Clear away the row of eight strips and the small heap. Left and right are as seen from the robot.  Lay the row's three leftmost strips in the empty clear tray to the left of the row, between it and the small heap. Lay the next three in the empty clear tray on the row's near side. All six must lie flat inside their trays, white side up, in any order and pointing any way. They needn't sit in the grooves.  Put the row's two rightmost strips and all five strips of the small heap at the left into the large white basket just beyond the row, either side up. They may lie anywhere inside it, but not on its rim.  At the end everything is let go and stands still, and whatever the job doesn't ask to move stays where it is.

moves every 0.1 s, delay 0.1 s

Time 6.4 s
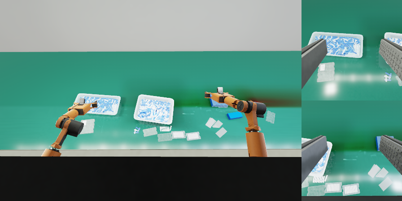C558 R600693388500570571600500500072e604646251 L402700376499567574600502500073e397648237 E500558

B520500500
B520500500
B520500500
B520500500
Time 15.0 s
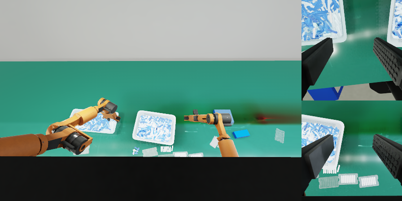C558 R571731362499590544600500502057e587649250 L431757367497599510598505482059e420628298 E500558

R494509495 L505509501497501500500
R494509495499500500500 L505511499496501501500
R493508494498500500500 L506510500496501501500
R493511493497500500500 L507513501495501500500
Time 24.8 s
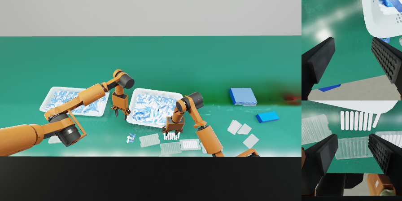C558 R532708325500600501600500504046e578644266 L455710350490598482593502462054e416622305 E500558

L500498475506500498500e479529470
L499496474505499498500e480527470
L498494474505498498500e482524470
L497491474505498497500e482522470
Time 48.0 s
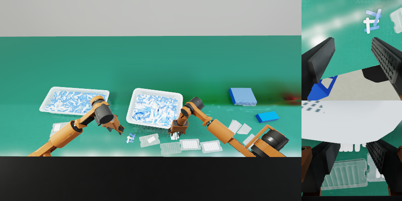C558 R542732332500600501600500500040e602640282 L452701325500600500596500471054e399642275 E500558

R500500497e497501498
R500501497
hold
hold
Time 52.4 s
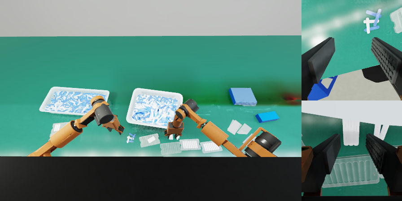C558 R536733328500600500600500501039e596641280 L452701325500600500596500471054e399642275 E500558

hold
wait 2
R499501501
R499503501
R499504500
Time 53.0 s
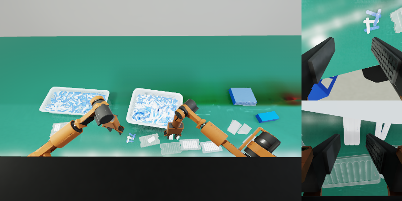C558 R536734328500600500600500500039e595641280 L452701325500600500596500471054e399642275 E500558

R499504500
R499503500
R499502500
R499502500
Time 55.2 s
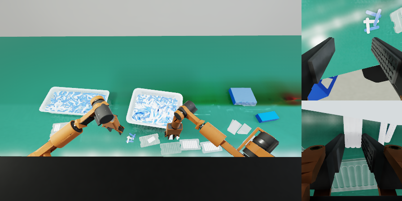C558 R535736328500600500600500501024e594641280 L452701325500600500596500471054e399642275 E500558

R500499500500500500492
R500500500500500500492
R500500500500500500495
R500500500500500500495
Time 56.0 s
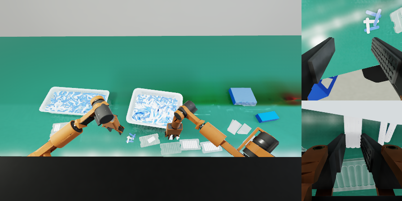C558 R535736328500600500600500501023e594641280 L452701325500600500596500471054e399642275 E500558

R500491500500500500509
R500483499
R500488494500499500500
R501494489
R502496487500498500500
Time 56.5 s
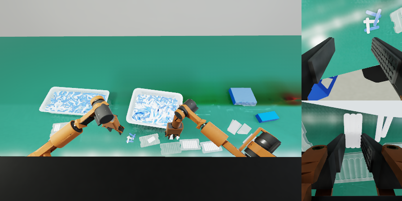C558 R535731326500600500600500502023e596641279 L452701325500600500596500471054e399642275 E500558

R502496487
R501498492
R501500492500499500500
R501501489
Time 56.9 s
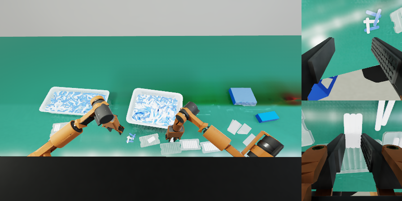C558 R536730322500600500600500504023e598643276 L452701325500600500596500471054e399642275 E500558

R501501489500499500500
R501501490
R501501491500499500500
R501501492
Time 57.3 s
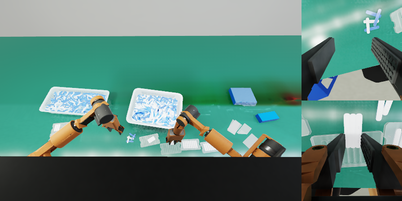C558 R536730317499600500600500505023e600644274 L452701325500600500596500471054e399642275 E500558

R501500493500499499500
R501500493
R501500495
R500500496
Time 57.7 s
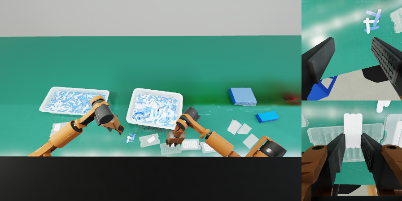C558 R536730315500600500600500506023e600644272 L452701325500600500596500471054e399642275 E500558

R500501495500499500500
R501501495e500503492
R501500496e499503492
R500500495
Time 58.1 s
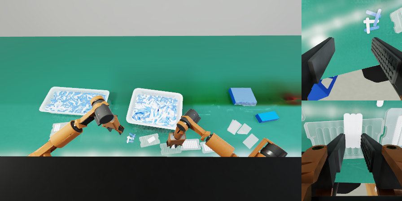C558 R537731312501600500600499507023e601645270 L452701325500600500596500471054e399642275 E500558

R500500495
R501500495500499500500
R501500495
R501501496
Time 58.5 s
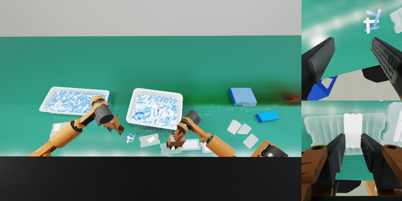C558 R537731311500600500600500507023e601646268 L452701325500600500596500471054e399642275 E500558

R500501496
R500500496500499500500
R500500497
hold
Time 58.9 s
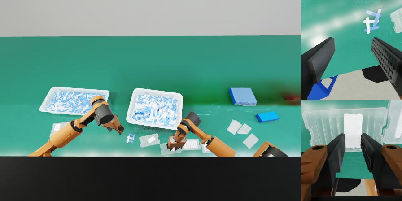C558 R537731309500600500600500508023e602646267 L452701325500600500596500471054e399642275 E500558

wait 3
R500502499
R501505498
R501505499
R500505499
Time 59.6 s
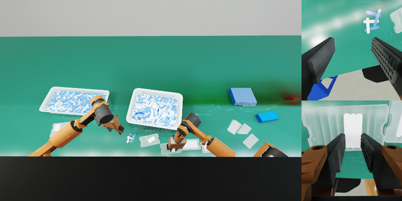C558 R537733308500600500600500508023e602646266 L452701325500600500596500471054e399642275 E500558

R500502499500500501514
R500500500500500501509
R500499500500500500507
hold
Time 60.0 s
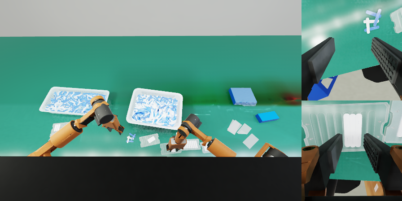C558 R538733308500600500600500509032e602646266 L452701325500600500596500471054e399642275 E500558

R500494500
R500490500
R502492505499501500500
R505494510500502500500
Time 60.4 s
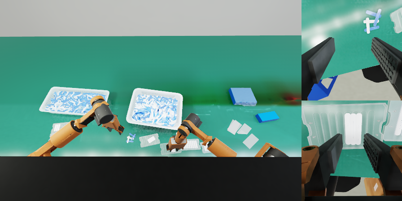C558 R537731308500600500600500509032e603646267 L452701325500600500596500471054e399642275 E500558

R505494512500503500500
R505495511
R505497512500502500500
R505500512e499499501
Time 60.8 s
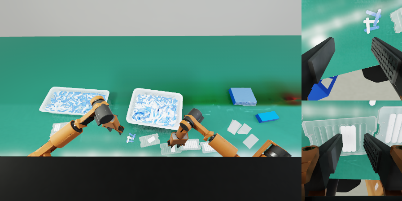C558 R539729313500600500600500505032e603645269 L452701325500600500596500471054e399642275 E500558

R505500512500502500500e499499501
R505500512
R505501511500501500500
R505500511500502500500
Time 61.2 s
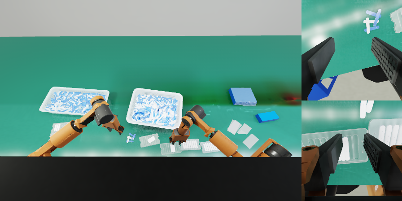C558 R542729319500600500600500503032e603644271 L452701325500600500596500471054e399642275 E500558

R504500510
R503500508
R503500507500501500500
R502501506
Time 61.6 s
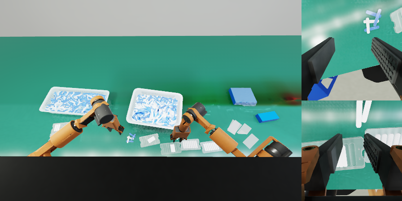C558 R544729322500600500600500501032e603644273 L452701325500600500596500471054e399642275 E500558

R502502506500501501500
R502502505
R502502504500501500500
R501502504
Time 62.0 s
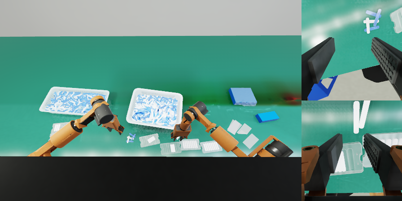C558 R545730324500600500600500500032e603643274 L452701325500600500596500471054e399642275 E500558

R502502504
R502502504500501500500
R501502504
R501501504
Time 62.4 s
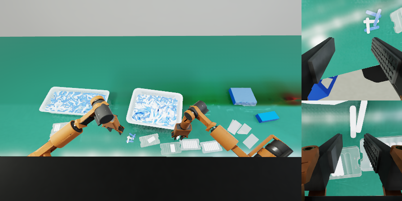C558 R546731326500600500600500498032e603643274 L452701325500600500596500471054e399642275 E500558

R501501504500501500500
R501502504
R502502503
R501502504500501500500
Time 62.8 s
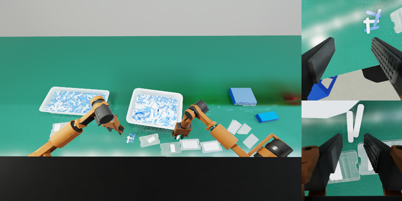C558 R547732327500600500600500497032e603643275 L452701325500600500596500471054e399642275 E500558

R501502504
R500500502
hold
hold
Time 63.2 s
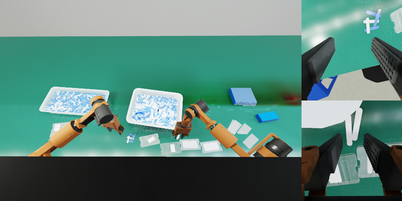C558 R548733328500600500600500496032e603643276 L452701325500600500596500471054e399642275 E500558

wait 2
R500502501
R500504501501501500500
R499504500
R499504500
R499503501
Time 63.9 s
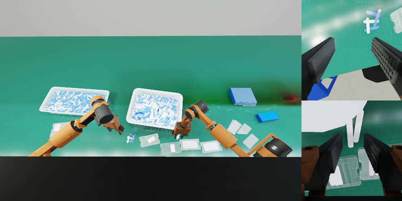C558 R547734329500600500600500495032e603643275 L452701325500600500596500471054e399642275 E500558

R500503500
R500503499
R499502500
R500502500
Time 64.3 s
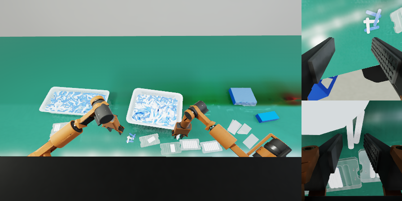C558 R547735329500600500600500495032e602643275 L452701325500600500596500471054e399642275 E500558

R500503500
R500503500
R500502500
R500500500
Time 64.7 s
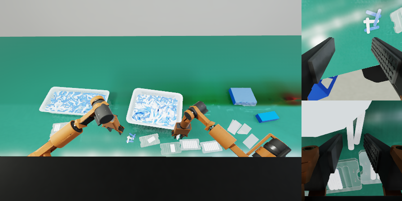C558 R547736329500600500600500496032e602643275 L452701325500600500596500471054e399642275 E500558

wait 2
R500499500
R500498500
R500498499
R501499499500500500495
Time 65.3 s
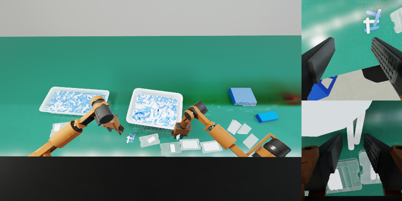C558 R547736329500600501600500496032e602643275 L452701325500600500596500471054e399642275 E500558

R501499500500500500495
R500499500500500500492
R500500500500500500492
R500500500500500500492
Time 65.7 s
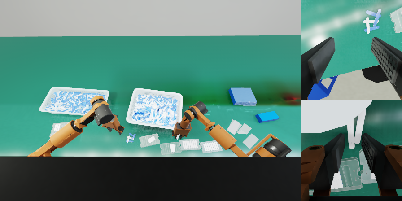C558 R547736329500600501600500496024e602643275 L452701325500600500596500471054e399642275 E500558

R500499500500500500492
R500499500500500500492
R500500500500500500493
R500500500500500500494
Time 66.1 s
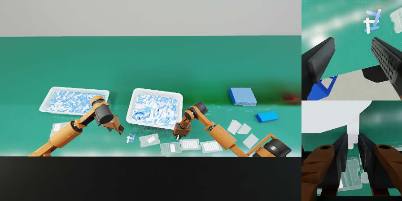C558 R547736329500600501600500496015e602643275 L452701325500600500596500471054e399642275 E500558

R500500500500500500495
R500500500500500500495
R500500500500500500495
hold
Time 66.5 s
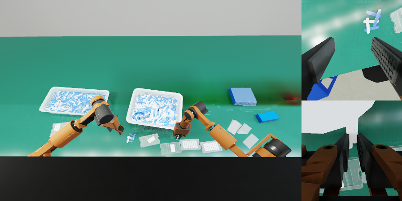C558 R546735329499600501600501496011e602643275 L452701325500600500596500471054e399642275 E500558

R500500500500500500506
hold
hold
hold
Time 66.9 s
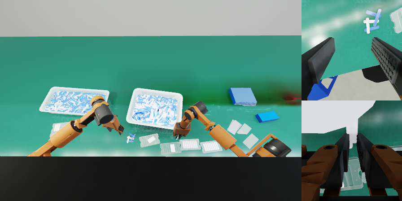C558 R546735329499600501600501496011e602643275 L452701325500600500596500471054e399642275 E500558

R500489500500500500509
R500478500
R500467500
R500458501
